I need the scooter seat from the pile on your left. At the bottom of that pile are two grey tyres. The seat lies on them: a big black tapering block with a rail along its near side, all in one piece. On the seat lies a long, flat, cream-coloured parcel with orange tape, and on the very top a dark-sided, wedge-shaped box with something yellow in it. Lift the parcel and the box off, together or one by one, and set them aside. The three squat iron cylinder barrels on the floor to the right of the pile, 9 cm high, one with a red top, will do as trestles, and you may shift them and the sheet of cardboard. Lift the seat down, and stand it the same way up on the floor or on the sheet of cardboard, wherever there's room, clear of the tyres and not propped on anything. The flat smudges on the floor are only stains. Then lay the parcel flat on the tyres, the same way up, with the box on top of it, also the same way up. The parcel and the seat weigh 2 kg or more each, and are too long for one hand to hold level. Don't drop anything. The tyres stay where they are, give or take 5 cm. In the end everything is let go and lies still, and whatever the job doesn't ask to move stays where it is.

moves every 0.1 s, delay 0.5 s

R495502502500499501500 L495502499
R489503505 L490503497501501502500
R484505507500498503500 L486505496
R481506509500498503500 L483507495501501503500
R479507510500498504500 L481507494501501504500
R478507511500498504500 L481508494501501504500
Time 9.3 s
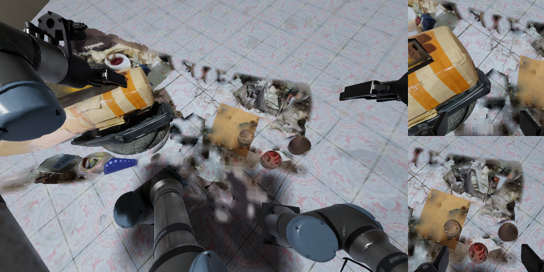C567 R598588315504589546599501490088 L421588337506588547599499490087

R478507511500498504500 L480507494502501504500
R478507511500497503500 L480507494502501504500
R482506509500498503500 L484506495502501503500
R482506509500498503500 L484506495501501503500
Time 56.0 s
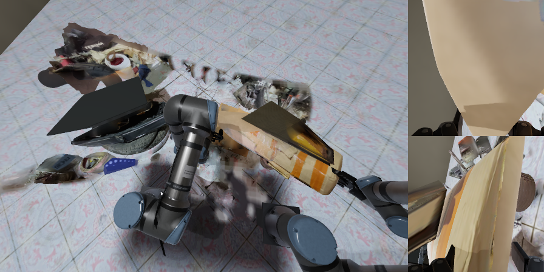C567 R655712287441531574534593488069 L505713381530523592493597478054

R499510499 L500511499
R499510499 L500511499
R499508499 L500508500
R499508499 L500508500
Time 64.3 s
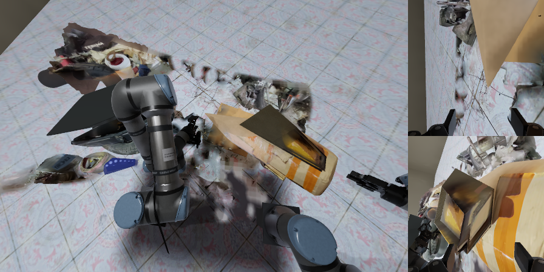C567 R659687279434541563547588492075 L475702364536550579487586451070

R484484510500497499500 L484489497495501501500
R484484511500497499500 L484489497495500501500
R484484511500497499500 L484489497495500501500
R487487509 L487491497496500501500
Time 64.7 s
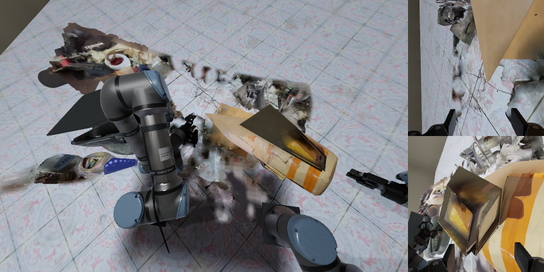C567 R656684281432541561548588493075 L471700363536553576486584448070

R486488509500497499500 L487491497496501500500
R485489509500497499500 L487491497496501500500
R484488510500497499500 L486491497496501501500
R483488511500497499500 L485490496496501501500
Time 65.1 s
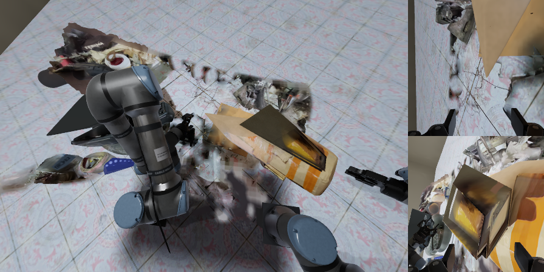C567 R652680283431542559549587495075 L468697363536557574485582445070

R482488511500497499500 L484490496495500501500
R482488512500497499500 L484490496495500501500
R482488512500497499500 L484490496495500501500
R482487512500497499500 L484490496495501501500
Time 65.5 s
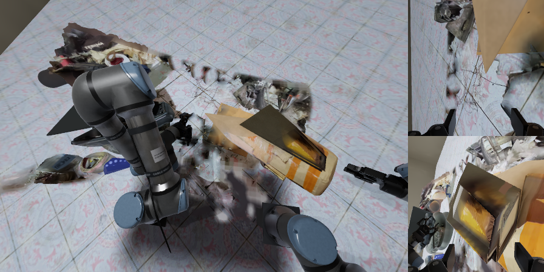C567 R649677285431543558549587496075 L465695362536559572484580442070

R485489509 L487492497496501501500
R484490509 L487492497497501501500
R483491510500497500500 L487492496497500501500
R482491511 L486492496497500501500
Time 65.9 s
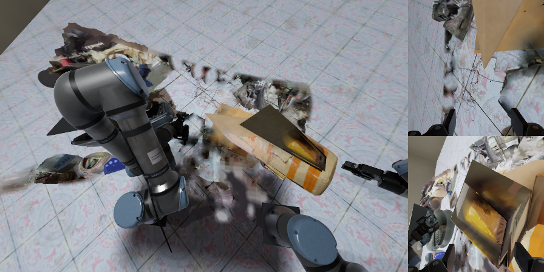C567 R645674288429543556550586497075 L461692361536562570483578439070

R481491511500497499500 L485491496496500501500
R481491511500497499500 L485491496496500500500
R480491511500497499500 L484491496496500500500
R480491512500497499500 L484491495496500500500
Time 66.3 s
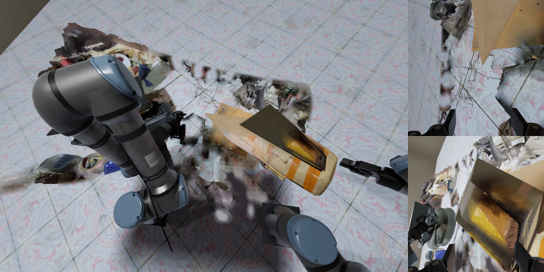C567 R641671290429544555551586498075 L457690361536565567482576437070

R480491512500497500500 L484491495496501501500
R483493510 L487493496497501501500
R483494510500497500500 L487493496
R482495510 L487494496498500501500
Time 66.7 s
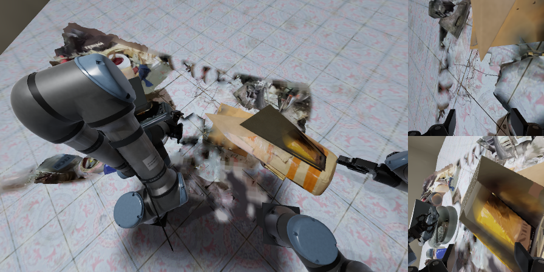C567 R637669293428544553552586499075 L454688360536566566482574435070

R481495510500497500500 L486493495
R480495511 L485493495497500501500
R479494511500497500500 L484493495
R479494511500497499500 L484493495497500500500
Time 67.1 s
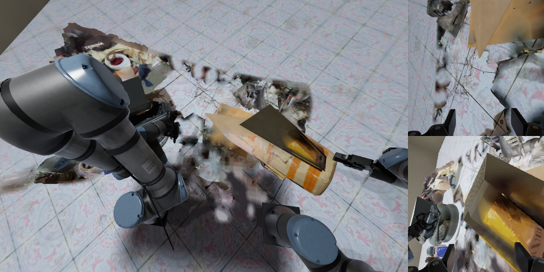C567 R632667295427544551552585500075 L450686359536569563481572433070

R479494512500497499500 L483493494497500500500
R478495512500497499500 L483493494
R482496510 L486494495
R482496509500497500500 L486495495498500501500
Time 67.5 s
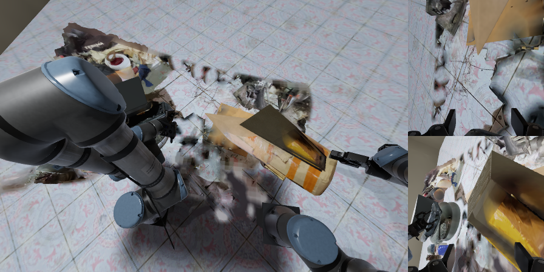C567 R628666298426544550552585501075 L447685358535570563480571432070

R481497509 L486495495
R480497510500497500500 L486495494
R479497511 L485495494498500501500
R478497511500497500500 L484495494
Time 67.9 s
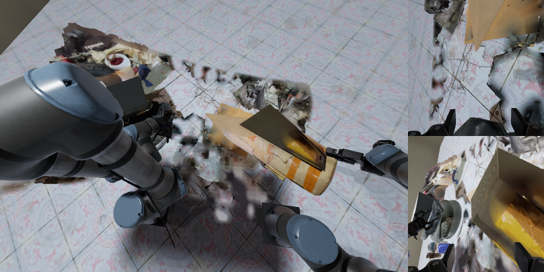C567 R622664301425545548553585503075 L443682357535571561480569431070

R478497511 L484495494
R478498511500497500500 L483494494498500500500
R478498511500497500500 L483494494
R482498509 L486495495
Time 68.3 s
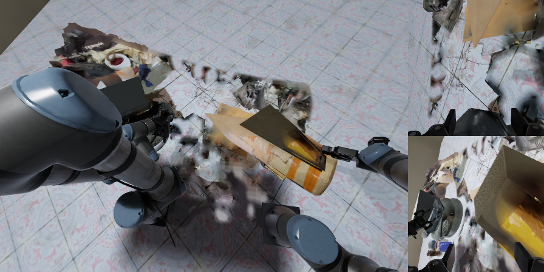C567 R618663303424545547553585504075 L439681356535572560480568430070

R482498509 L486496495
R482499509501498500500 L486496494499499500500
R480499510501497500500 L485496494
R479499510501497500500 L484496493
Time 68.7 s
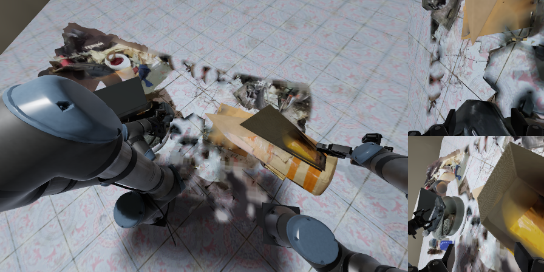C567 R613662305423545545553585505075 L436680354534573559479567429070

R478499511500497500500 L484496493
R478499511 L484496492499500500500
R477499511500497500500 L484496492
R477499511 L483496492498500500500
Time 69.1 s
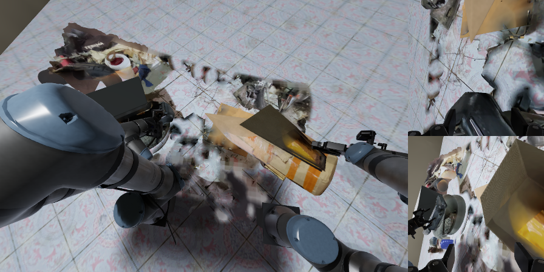C567 R608662308422545544553585506075 L432679353534573559479567428070

R482500509 L486496494
R482500509500497500500 L486497494
R482500509 L486497494500499500500
R480500510 L484497493
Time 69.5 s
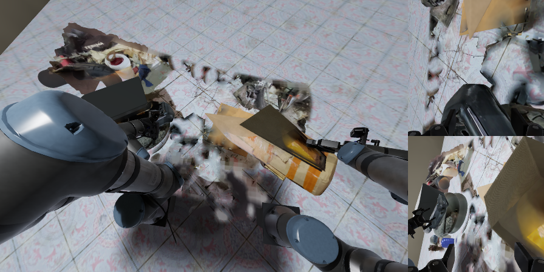C567 R604662310421545542553585508075 L429678352534574558480566428070

R479501510500497500500 L483497493
R478501510 L483497492
R477501510500497500500 L483497491
R477501511500497500500 L483497491
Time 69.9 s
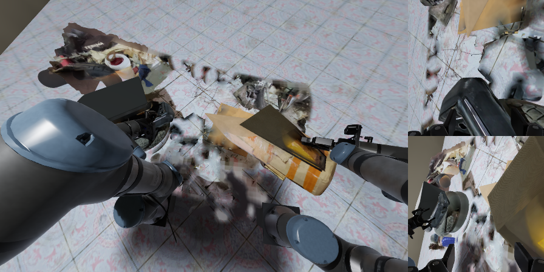C567 R598661313420545541553585509075 L425677350534575557480565427070

R477501511500497500500 L483497491500499500500
R482501509 L486497493
R482501509 L486498493
R482501509500498501500 L486498493
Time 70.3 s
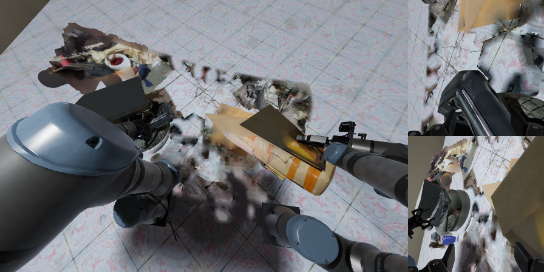C567 R593661315420545539552584511075 L421676348533574558480566427070

R480501509499497501500 L485498492501499500500
R479502510499497501500 L484498492
R478502510499497500500 L483498491
R477502510 L483498491
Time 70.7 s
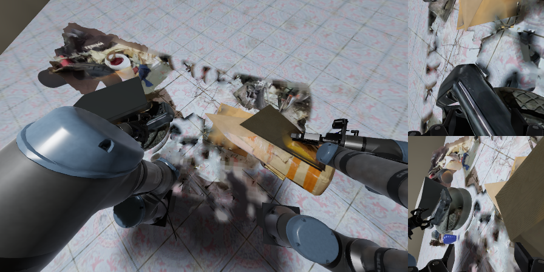C567 R589661317419545537552584512075 L417675347533574558480566427070

R477502511500497500500 L483498491501499500500
R477502511 L482497491
R482502508 L486498493
R482502508500497500500 L486498493
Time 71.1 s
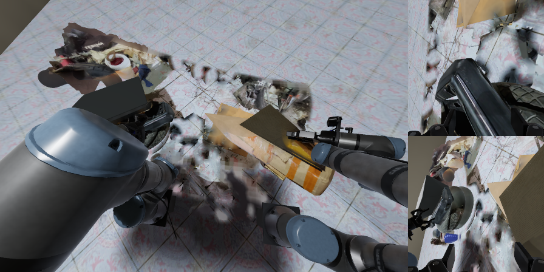C567 R584661319418545536552585513075 L414675345533574559481566428070

R482502508 L485499492501499500500
R480502509 L484499492
R479503510500497500500 L483499491501498499500
R478503511 L483498491
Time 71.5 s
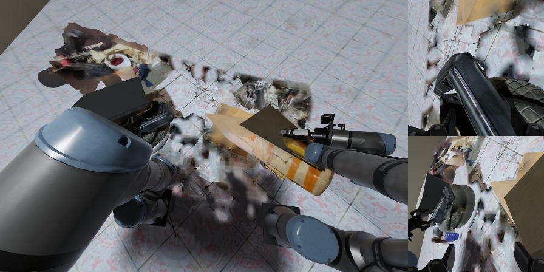C567 R578661322417545534551585514075 L409674342532573560481567428070

R478503511500497500500 L482498491501498499500
R478503511 L482498491
R478503511500497500500 L482498491502499500500
R482502510 L486499492
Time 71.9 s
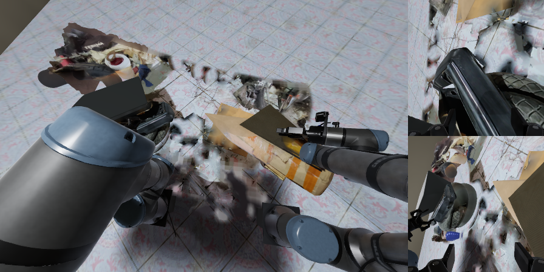C567 R574661324417545532551585515075 L406674341532573561482567428070

R482502510 L486499493
R482502510500498500500 L485499492
R481503510500497500500 L484499492501499500500
R479503511 L483499492
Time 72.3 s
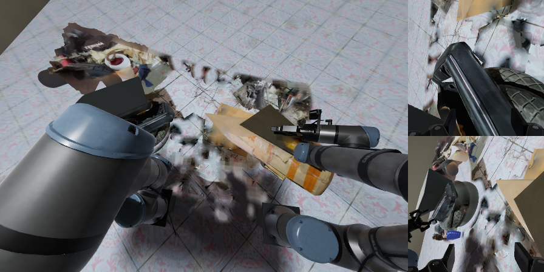C567 R569662326416544531551585516075 L402673339531572561483568429070

R479503511500497500500 L483499491502499500500
R478503512 L482499491
R478503512500497500500 L482499491502499499500
R478503512 L482499491
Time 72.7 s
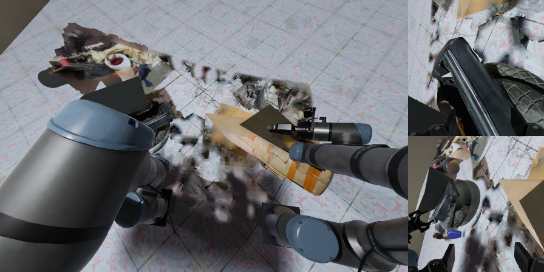C567 R564662329415544529550585517075 L398673337531572563483569430070

R482503509 L486500493
R482503509500498500500 L486500493501499500500
R482504509500497500500 L485500493502499500500
R480504510 L484500493
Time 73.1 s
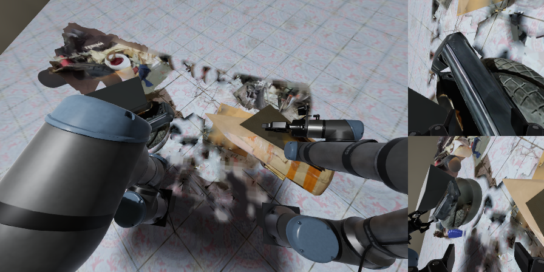C567 R559663331415544527550585519075 L394673334530571564484570430070

R479504511 L483500493502498500500
R478504512500497500500 L482500493
R478504512 L482500492
R478504512500497500500 L482500492502499499500
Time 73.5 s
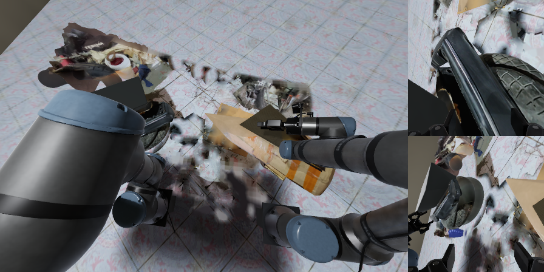C567 R555663333414544526549585519075 L390672333530570565484571431070

R478504512 L482500492
R482503509 L486500494
R482503509500498500500 L486500494502499500500
R482504510500497500500 L485501494
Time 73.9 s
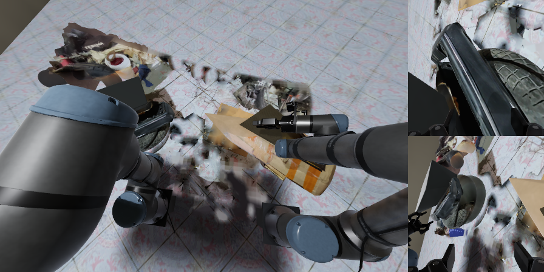C567 R549664336413544524549585521075 L386672331529569566485572432070

R481504510 L484501494
R479504511 L483501494502499500500
R478504511500497500500 L482501493
R478505512 L482501493502498499500
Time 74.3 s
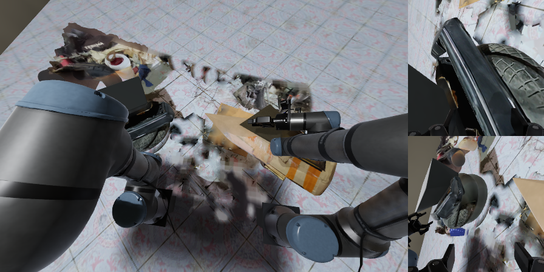C567 R544664338413544522548585522075 L382672329529568567486573433070

R478505512500497500500 L482501493
R478505512 L482501493
R482504509 L486500495502499500500
R482504509499498500500 L486501495
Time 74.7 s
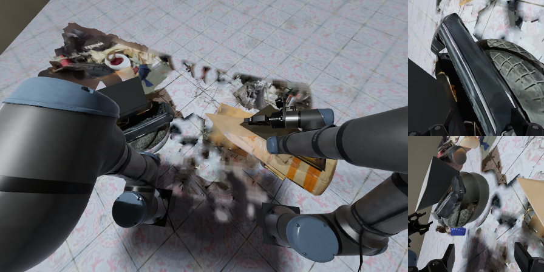C567 R540665340412544520548585523075 L378672328528567569486574434070

R482504509499497500500 L485501495
R480504510 L484501495502499500500
R479505511 L483501495
R478505511500497500500 L482501495
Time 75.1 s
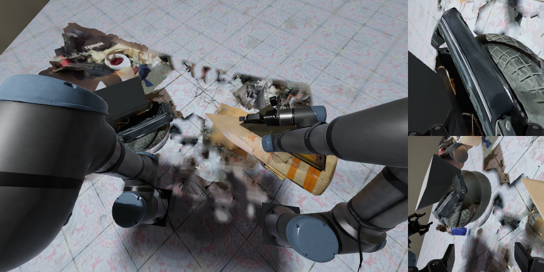C567 R534666343412544518547585524075 L374673326528566570487575435070

R478505512 L482501495502499499500
R478505512500497500500 L482502495
R478505512 L482502494502499500500
R482504509 L485502495
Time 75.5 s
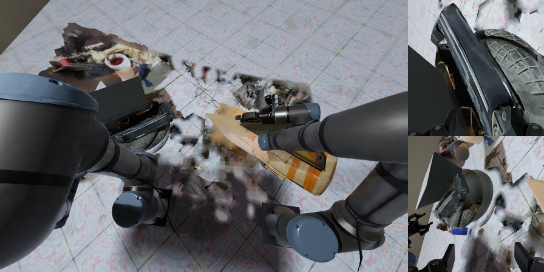C567 R530666345412544517547585524075 L371673325527565571487575436070

R482504509500498500500 L485502496502499500500
R482504509 L485502496
R480505510500497500500 L484502496502499500500
R479505511500497500500 L483502496502499500500
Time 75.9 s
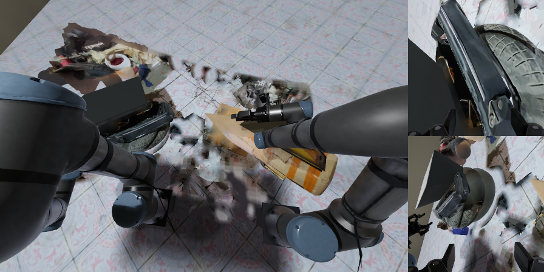C567 R525667347411543515546585525075 L366673324527564572488576437070

R478505511500497500500 L482502496502499500500
R478505512500497500500 L482502496502499499500
R478505512 L481502496502499499500
R478505512500497500500 L481502496502498499500
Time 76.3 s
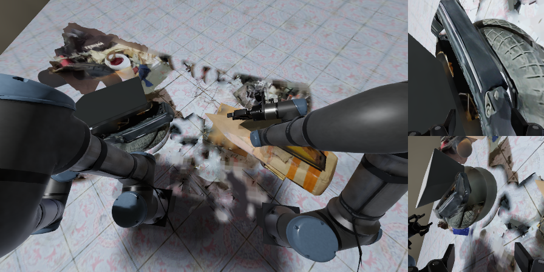C567 R520668349411543513545585526075 L362673323526563573488577438070

R482505509 L485502496
R482505509 L485502497502499500500
R481505509500498499500 L485503497
R480505510500498499500 L484503497502499500500
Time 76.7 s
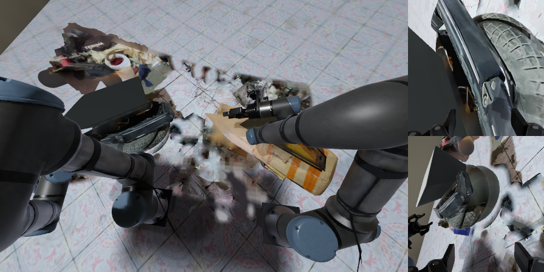C567 R515668352410543511544585528075 L358674322526562574488578439070

R479505511500497500500 L483503497503499500500
R478505511 L482503497
R478505511500497500500 L481503497
R478505511 L481503497502499500500
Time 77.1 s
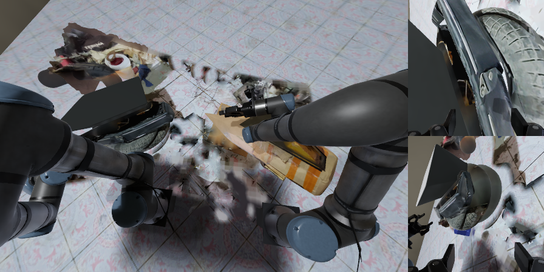C567 R510669354410543509544585529075 L354674321525561576489579440070

R477505511500497500500 L481503497502499500500
R482505509 L485503497
R482505509 L485503498502499500500
R482505509499498500500 L485503498
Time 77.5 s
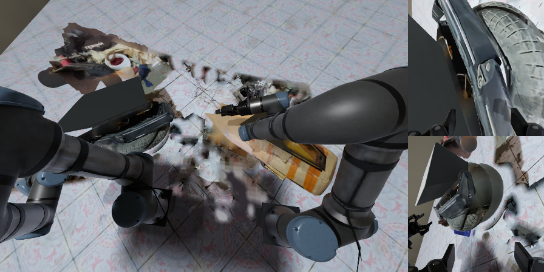C567 R505670357410543508543585530075 L349675320524559577489580442070

R480505510499498500500 L484503498503499499500
R479506511499497500500 L482504498
R478506511500497500500 L482504498503499499500
R478506511500497500500 L481504498
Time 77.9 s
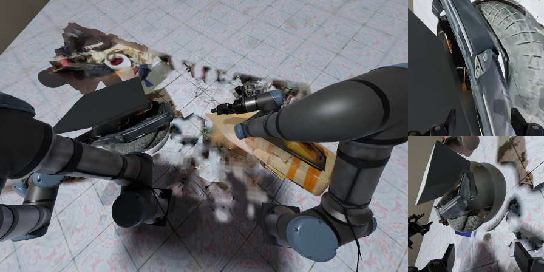C567 R501671359410543506542585531075 L345675320524558578490581443070

R477505511 L481504498502499500500
R477505511500497500500 L481504498502498500500
R482505509 L485503498
R482505509 L485503498502499500500
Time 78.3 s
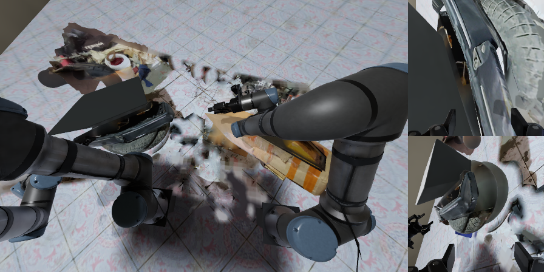C567 R496671361410543504542585531075 L341676319523556579490583444070

R482505509500498500500 L485503498
R480505510500497500500 L483503498502499500500
R479505511 L482504498503499500500
R478505511499497500500 L482504499503499500500
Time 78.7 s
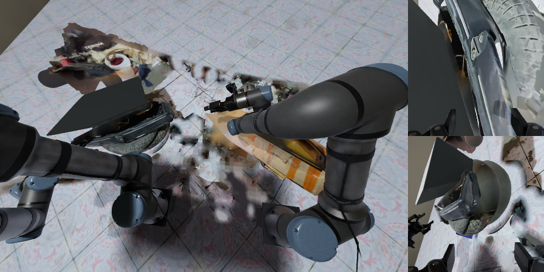C567 R491672363410543502541585532075 L337677319523555580491583446070

R477505511500497500500 L481504499503499500500
R477506511 L481504499
R477506511500497500500 L481504498502499500500
R482505509 L485503498
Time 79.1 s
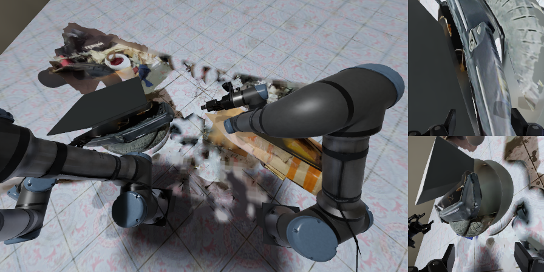C567 R487673366409542501540585533075 L333678318522554581491584447070

R482505509 L485503499502499500500
R482505509499498499500 L485503499
R480505509500497499500 L484504499502499499500
R479506510 L482504499503499499500
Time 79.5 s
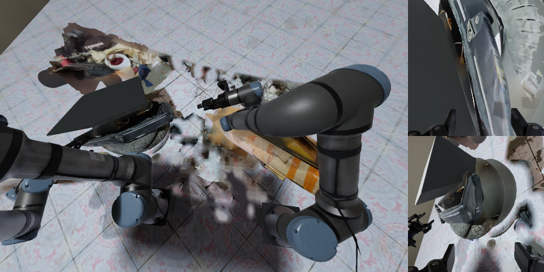C567 R481674368409542498539585534075 L328678318521552583491585449070

R478506510500497500500 L482504499503499499500
R478506511 L481504499503498500500
R478506511500497500500 L481504499
R477506511 L481504499
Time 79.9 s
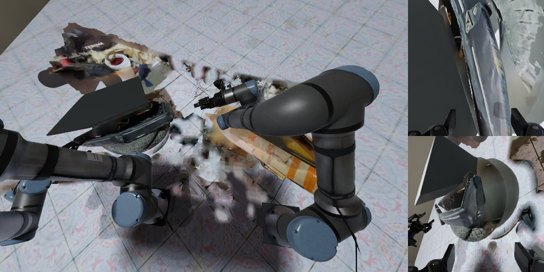C567 R477674370409542497539585535075 L324679318520551584491586450070

R482505509 L485503499502499500500
R481505508500498500500 L485503499
R481505509500497500500 L485503499502499500500
R480505509 L483503499
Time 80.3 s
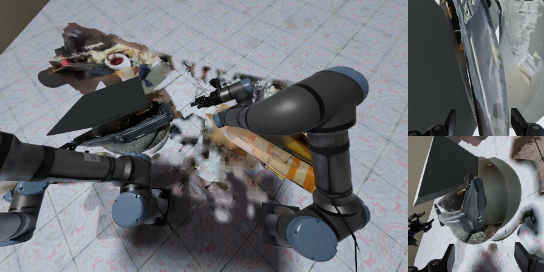C567 R471675373410542495538585536075 L320680318519549585492587452070

R479505510499497500500 L482503499503499500500
R478506510499497500500 L481504499
R478506511 L481504499503499499500
R477506511500497500500 L481504499
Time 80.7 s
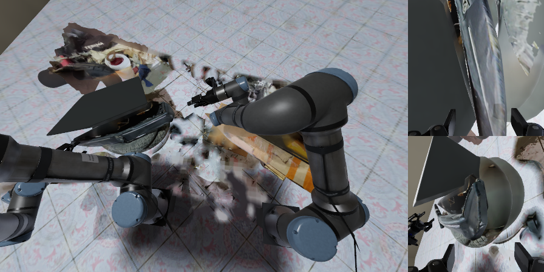C567 R467676375410542493537585537075 L316680318519548586492588453070

R477506511 L481504499502499500500
R482505508 L485503500
R482505508500497500500 L485503500502499500500
R482505508 L485503500
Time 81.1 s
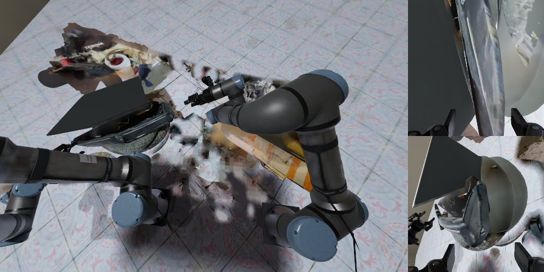C567 R462677377410542491536585537075 L311681317518546587492589455070

R480505509 L484503500502499500500
R479506510500497500500 L483503500503499500500
R478506510 L482503500503499500500
R479506510500497500500 L483503500503499500500
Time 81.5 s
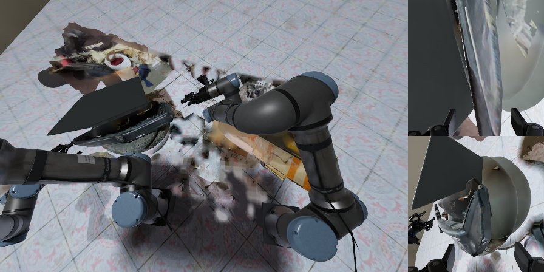C567 R457677380410542489535585538075 L307682317517544588493590456070

R480505509 L483503500
R482505508 L485503500502499499500
R483505508500498500500 L486503500
R485505507 L488503500
